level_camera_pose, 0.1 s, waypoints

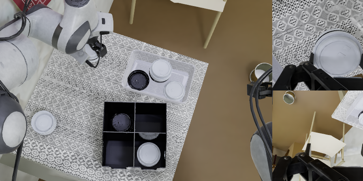R 345 829 294, -2 88 48, -100 2 -8, 88. L -163 1134 542, -1 100 3, -73 -3 68, 79. Camera 1221, 0 95 31, 100 0 0
R586707323498588548400502492088 L459784385499600503427497568079

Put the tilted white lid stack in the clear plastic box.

L463781380500600500430500571061
